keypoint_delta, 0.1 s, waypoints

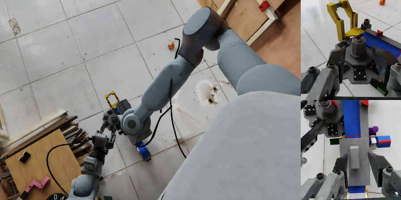R -84 1047 229, -12 98 16, 85 2 53, 29. L -175 1062 248, 22 35 91, 97 0 -24, 38. Camera 1181, 0 95 32, 100 0 0

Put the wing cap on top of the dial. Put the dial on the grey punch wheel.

R546488597484500486523500510 L467467429508529492443529489
